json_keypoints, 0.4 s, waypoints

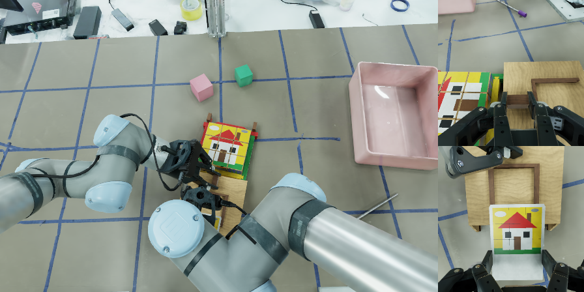R 228 53 114, 0 0 -100, -24 -97 0, 75. L 395 17 86, -16 -68 -71, -97 23 -1, 33. Camera 177 -20 801, 41 3 -91, -2 -100 -4
{"right": {"points": [228.5, 53.5, 233.6, 239.5, 99.6, 113.5, 217.0, 6.9, 113.7]}, "left": {"points": [414.4, 98.6, 171.8, 369.6, 22.7, 86.1, 421.2, 10.4, 86.5]}}

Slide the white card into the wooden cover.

{"right": {"points": [204.0, 60.7, 189.9, 209.4, 88.6, 70.1, 196.3, 34.5, 69.8]}, "left": {"points": [414.3, 98.6, 171.8, 385.6, 18.9, 86.2, 405.2, 14.2, 86.4]}}
